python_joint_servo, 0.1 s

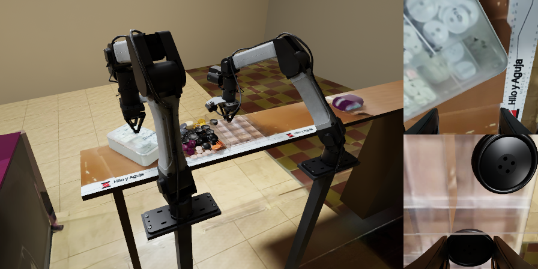R joints 26 131 105 -63 0 -65, 397 -81 33, 1 0 -100, 100 1 1, 35. L joints 10 98 83 -76 0 100, 301 327 142, -1 0 -100, -100 0 1, 47. Camera -449 403 578, 77 -33 -55, -39 -92 0
right.servo_j([0.456, 2.279, 1.828, -1.107, 0.003, -1.129])
right.gripper.move(0.035)
left.servo_j([0.170, 1.708, 1.451, -1.327, -0.003, 1.743])
left.gripper.move(0.047)

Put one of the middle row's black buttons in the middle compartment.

right.servo_j([0.455, 2.335, 1.862, -1.123, 0.002, -1.130])
right.gripper.move(0.028)
left.gripper.move(0.048)
